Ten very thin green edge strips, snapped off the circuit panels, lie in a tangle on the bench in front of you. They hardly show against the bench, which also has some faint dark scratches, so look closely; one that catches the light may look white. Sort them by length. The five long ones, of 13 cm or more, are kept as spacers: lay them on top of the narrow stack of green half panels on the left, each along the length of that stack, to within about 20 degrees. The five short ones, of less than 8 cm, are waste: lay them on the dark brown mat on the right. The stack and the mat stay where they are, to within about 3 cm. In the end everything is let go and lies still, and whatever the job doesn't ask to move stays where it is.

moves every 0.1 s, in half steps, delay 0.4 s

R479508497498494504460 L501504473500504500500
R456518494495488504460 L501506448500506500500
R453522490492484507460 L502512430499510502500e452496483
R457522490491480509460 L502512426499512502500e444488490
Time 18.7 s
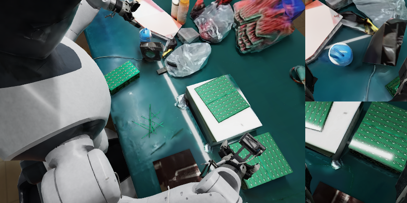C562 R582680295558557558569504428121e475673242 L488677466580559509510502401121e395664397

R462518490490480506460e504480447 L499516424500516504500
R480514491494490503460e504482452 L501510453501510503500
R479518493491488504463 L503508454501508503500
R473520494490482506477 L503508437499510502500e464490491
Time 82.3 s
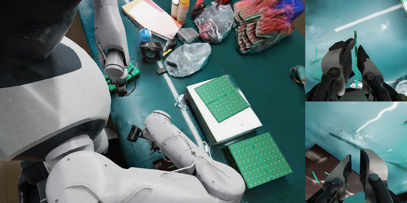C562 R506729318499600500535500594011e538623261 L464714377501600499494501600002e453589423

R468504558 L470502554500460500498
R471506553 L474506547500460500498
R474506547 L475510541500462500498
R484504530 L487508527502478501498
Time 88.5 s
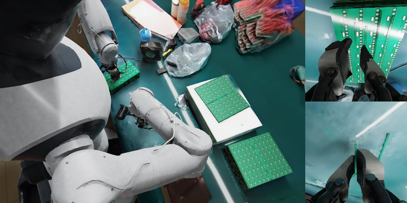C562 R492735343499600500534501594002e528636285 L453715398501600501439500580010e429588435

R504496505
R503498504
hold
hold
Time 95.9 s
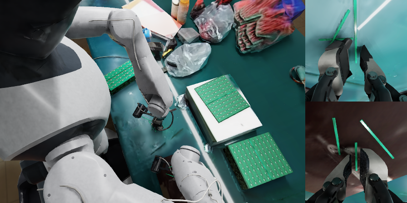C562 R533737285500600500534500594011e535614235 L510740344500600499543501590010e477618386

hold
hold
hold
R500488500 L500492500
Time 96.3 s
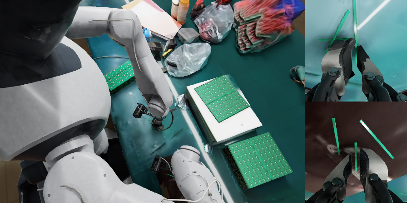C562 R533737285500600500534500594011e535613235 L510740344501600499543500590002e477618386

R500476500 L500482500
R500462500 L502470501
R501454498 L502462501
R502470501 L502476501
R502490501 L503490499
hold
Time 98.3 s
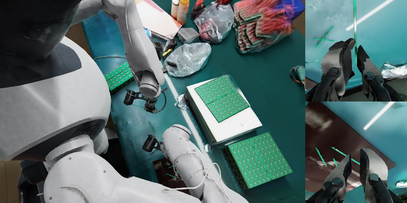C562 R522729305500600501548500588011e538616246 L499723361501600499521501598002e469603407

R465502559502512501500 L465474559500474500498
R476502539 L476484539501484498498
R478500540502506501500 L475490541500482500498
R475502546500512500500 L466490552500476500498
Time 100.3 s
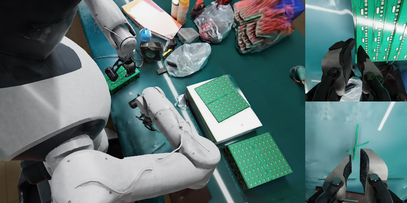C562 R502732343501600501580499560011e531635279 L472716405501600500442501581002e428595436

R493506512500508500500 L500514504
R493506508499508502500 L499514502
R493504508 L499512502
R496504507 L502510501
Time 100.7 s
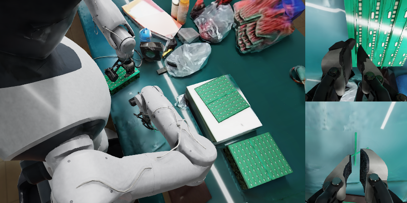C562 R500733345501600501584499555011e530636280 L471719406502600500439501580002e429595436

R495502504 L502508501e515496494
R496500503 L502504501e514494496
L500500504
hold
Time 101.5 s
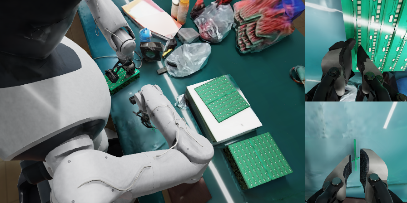C562 R499734346500600500585500552011e528638282 L471721407501600500439501580002e432596435

R499506502 L502500501500500500514
R499514502500498500500 L500500500500500500509
R499516502500496500500 L500500500500500500506
R499516502500494500500
R499510502
R498510499 Le512492495
R501512498 Le512492495
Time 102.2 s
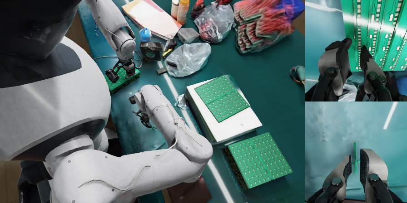C562 R499736347500600500585500553011e528638283 L471721407501600500439501580010e432595435

R501510498
R501508498
R500506500
R500506500
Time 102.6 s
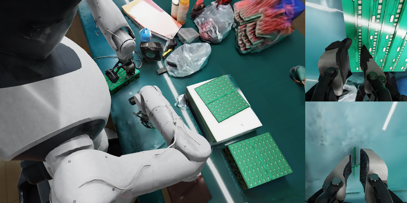C562 R499738347500600501584500554011e527639283 L471721407501600500439501580010e433595435

R500504500
R499504497
hold
Le509494496
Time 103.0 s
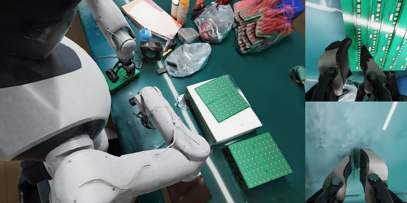C562 R499739347500600501584500554011e527640283 L471721407501600500439501580010e433594434

Le509494496
hold
hold
hold
R500502500500500500489
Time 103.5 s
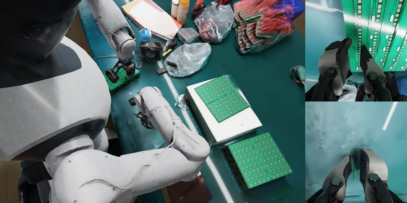C562 R499739347500600501584500554011e527640283 L471721407501600500439501580010e434594434

R500502500500500500489
hold
hold
hold
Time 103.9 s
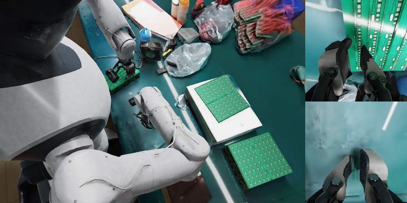C562 R499739347500600501584500554004e527640283 L471721407501600500439501580010e434594434

hold
R501492498 L500488500
R501482498 L500476500
R502468501 L498462499
R503460504 L497454501
R504474505 L500470500
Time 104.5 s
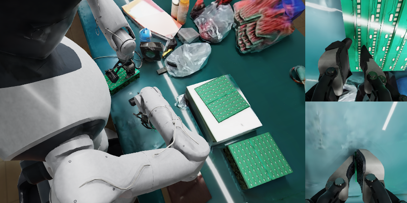C562 R499739347500600501584500554002e527640283 L471721407502600500440501580010e433592434

R505490503 L502490501
R504498500
hold
hold
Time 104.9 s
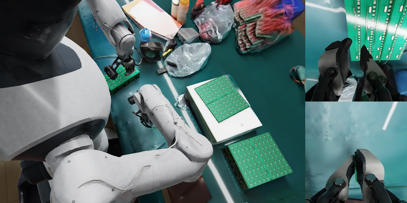C562 R498733347500600501584500554002e528638282 L471713407502600500440501580010e431589434

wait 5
R508490477500498500500
R515480456500494500500
R523482437501488498500
R527488430501482498500
R527492426498480499500
R518496455498490499500
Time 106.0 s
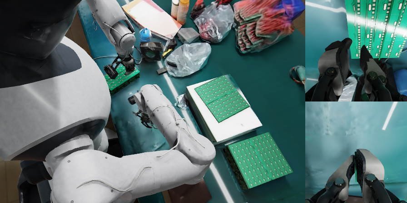C562 R500731343499600501583500556002e531635278 L471713407502600500439501580010e431588434

R515498456500490500500
R518498443500482500500
R527500426498482499500
R519500449500488500500e503492449
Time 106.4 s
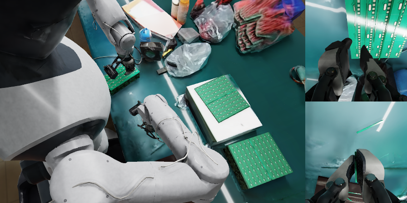C562 R504729331500600500576500565002e535631267 L471713407502600500439501580010e431588434

R519500449500488500500e499494444
R518500439499484502500
R523502426497482501500
R519500449500488500500
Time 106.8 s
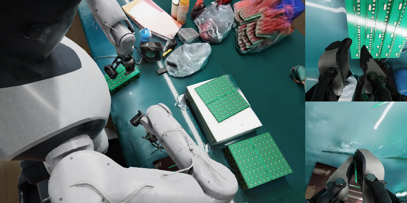C562 R508729320500600501568499574002e536627258 L471713407502600500439501580010e431588434

R517500448500488500500
R520500438500482500500
R523500426498482499500
R516500450498490499500e483492447
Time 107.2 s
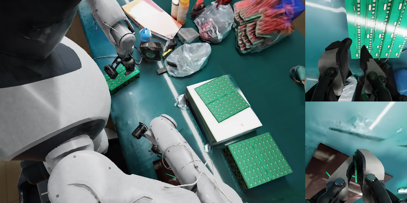C562 R512729309500600501559499581002e536624246 L471713407502600500439501580010e431588434

R516502450499490502500e480494445
R518502439499482502500
R522504423498482499500
R515502449500490500500
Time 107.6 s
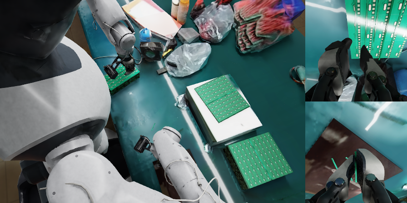C562 R516728297500600501548499588002e534620235 L471713407502600500439501580010e431588434

R513512457499494502500
R513520459500490500500
R514522455498492499500
R509516464497494501500
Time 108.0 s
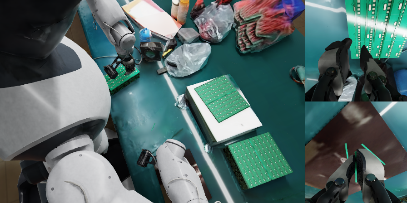C562 R519729286500600501538499593002e530618226 L471713407502600500439501580010e431588434

R508514473e501490498
R507510479498498499500e504488502
R506510485
R504512493
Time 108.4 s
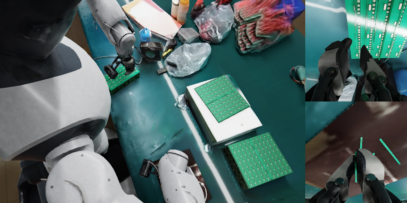C562 R522732279499600501531499595002e528616221 L471713407502600500439501580010e431588434

R501514494
R499516493
R499516493
R499512493500498500500
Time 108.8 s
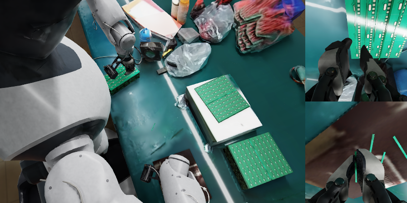C562 R523734276500600501531499595002e528615221 L471713407502600500439501580010e431588434

R497506496
R497504496e507496508
Re507494508
hold
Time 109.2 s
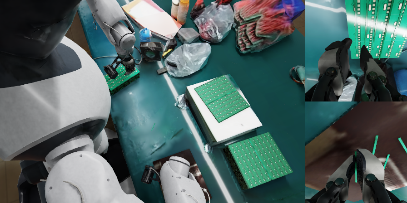C562 R524737275500600501530499595002e528616222 L471713407502600500439501580010e431588434

hold
hold
hold
R500500500499500502514
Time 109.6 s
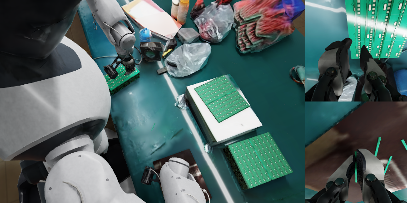C562 R523737275500600501530499595002e529615223 L471713407502600500439501580010e431588434

R500500500499500502511
R499476506500498500507
R495454513500496500500
R489458540502488501500
R486472563503482499500
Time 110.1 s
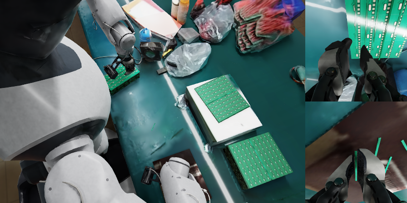C562 R523737275499600500530500595011e529615223 L471713407502600500439501580010e431588434

R483480568501480498500
R480490569500476500500e537496573
R476496572502472501500e537496587
R483498564500474500500
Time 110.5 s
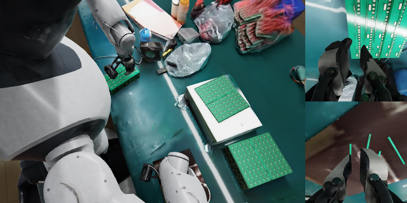C562 R521730281500600500523500597011e530613226 L471713407502600500439501580010e431588434

R481500563500472500500
R480502569500470500500
R482500557500476500500e516492582
R483500559500474500500e512484589
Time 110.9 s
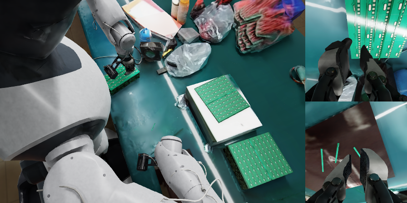C562 R517729294500600501506499600011e536613240 L471713407502600500439501580010e431588434

R485500565498466499500
R489500549500474500500
R486500550500474500500
R484500558498468499500e493478592
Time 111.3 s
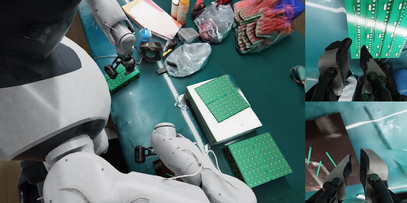C562 R513729306499600500488499599011e539613254 L471713407502600500439501580010e431588434

R480500569501462498500e487470607
R487500564501460498500
R488502555501460498500
R489504553499462497500
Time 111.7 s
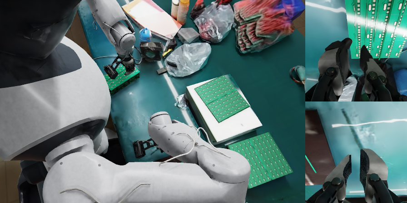C562 R510729318498600500467499595011e539611269 L471713407502600500439501580010e431588434

R488506546498462499500e469478577
R489506544501464498500e467478571
R499502522499478497500
R497504519498478499500
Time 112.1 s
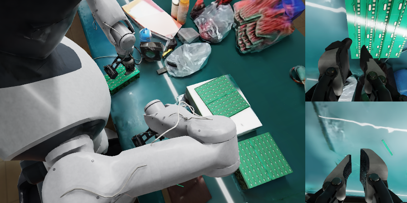C562 R507730329499600500442499581011e535607286 L471713407502600500439501580010e431588434

R497506521501474498500
R497506521501478498500
R498506512498478499500
R499506513498478499500
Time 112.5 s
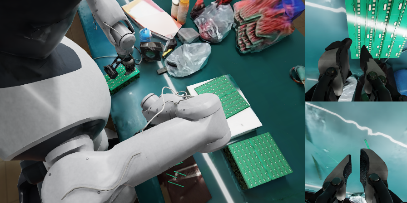C562 R505731335498600500427499568011e531604296 L471713407502600500439501580010e431588434

R499506513500478500500
R500504509501486498500
R502504505499486497500
R500504509498480499500
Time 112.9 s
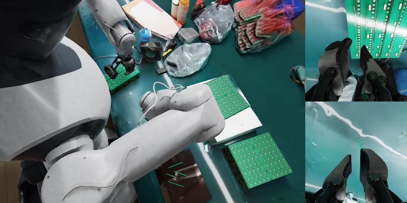C562 R503732339499600500416499555011e528604301 L471713407502600500439501580010e431588434

R501502507500484500500
R502502505501494498500
R503502504e506510494
Re507510492
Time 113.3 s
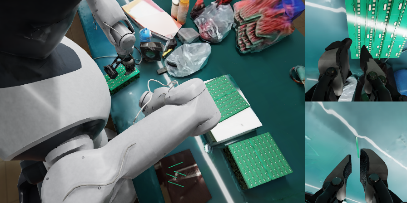C562 R503733341499600499410499543011e525604304 L471713407502600500439501580010e431588434

hold
hold
hold
hold
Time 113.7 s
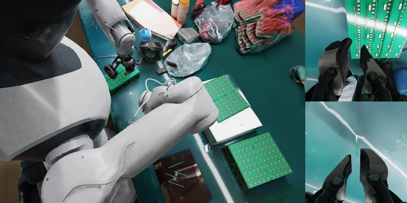C562 R503734342500600500409500540011e525604305 L471713407502600500439501580010e431588434

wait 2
R500506500500498500500
R498514499
R496518498499496502500
R496516500
R500510500
R498510499
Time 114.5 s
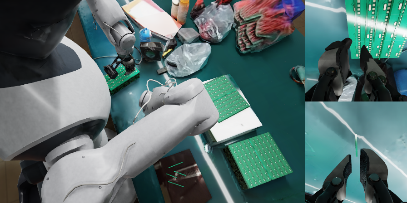C562 R503735342500600500409500540011e525605305 L471713407502600500439501580010e431588434

R498510499e504516493
R498510499e505516491
R498506499
R500504500
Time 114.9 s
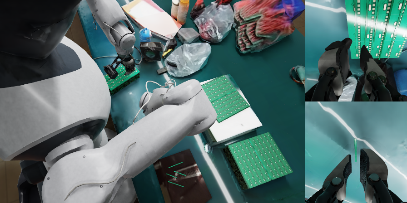C562 R503737342499600500408499539011e525607305 L471713407502600500439501580010e431588434

R500504500
R500504500
R498504499
hold
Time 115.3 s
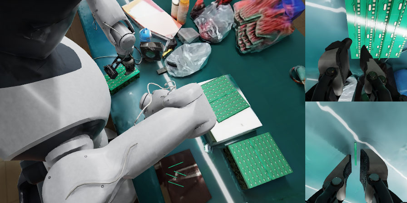C562 R503739342499600500408499539011e525609304 L471713407502600500439501580010e431588434

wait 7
R498502499500498500489
R498502499500498500489
hold
hold
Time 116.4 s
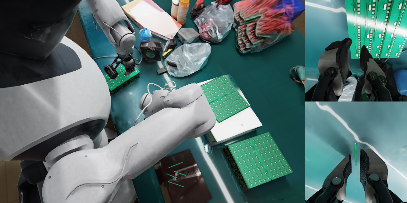C562 R503739342499600500408499539011e525610304 L471713407502600500439501580010e431588434

hold
hold
R500492500
R500482500
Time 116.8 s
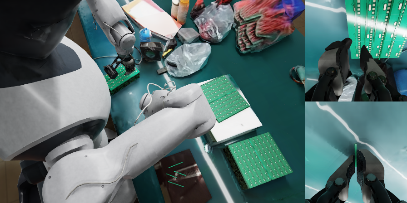C562 R503739342499600500408499539002e525609304 L471713407502600500439501580010e431588434

R500468500
R502462501
R502474501
R502490501
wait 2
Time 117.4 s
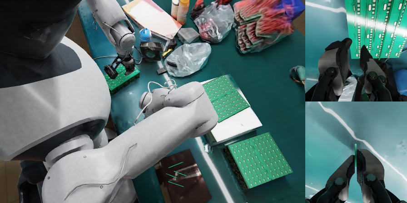C562 R503734341499600500408499538002e526607304 L471713407502600500439501580010e431588434

hold
R509490480500504500499
R517480457500508500499
R525480438498516499499
R527486430498522499499
R525490429500524500499
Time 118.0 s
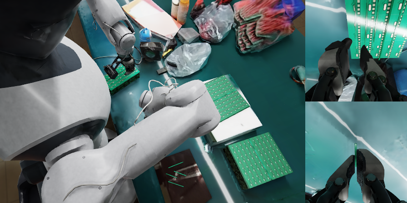C562 R503732340499600500408499539002e527604302 L471713407502600500439501580010e431588434

R517494457500514500499
R517496457500514500499
R522498444500520500499
R526500425499526502499
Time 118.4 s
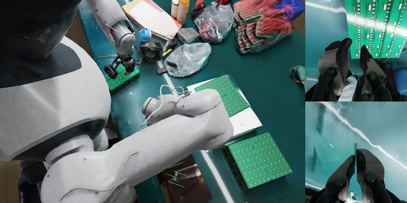C562 R508729328500600500414500551002e532600293 L471713407502600500439501580010e431588434

R519498449500518500499
R518498451500518500499
R521498441500522500499
R526500428497526501499
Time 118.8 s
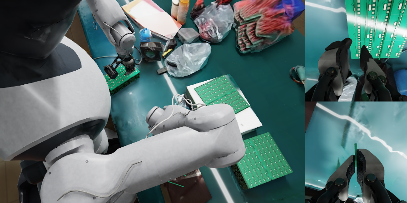C562 R512729317499600500421499562002e536599283 L471713407502600500439501580010e431588434

R518500451500518500499
R517500452500518500499e507500442
R520498440500522500499
R526498428500526500499
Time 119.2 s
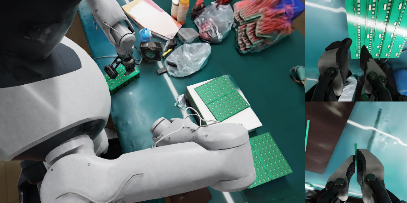C562 R516729306499600500431500572002e539599272 L471713407502600500439501580010e431588434

R518498451500516500499
R519500453500516500499
R522500444502522501499
R526500428500526500499
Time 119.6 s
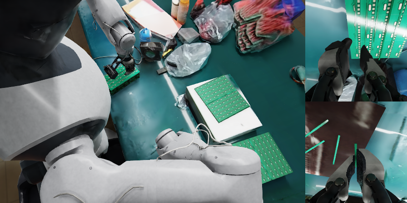C562 R520729294499600500442500582002e540598260 L471713407502600500439501580010e431588434

R519498453500518500499
R518502455500520500499
R522506444500526500499
R522506439500526500499
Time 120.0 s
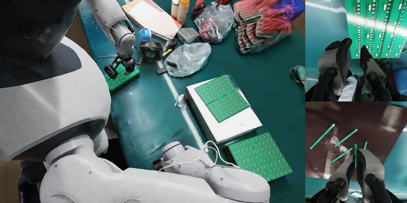C562 R524729283499600500454500589002e539596250 L471713407502600500439501580010e431588434

R519512453501526498499
R516516463500524500499
R511518467500520500499
R506514476500514500499
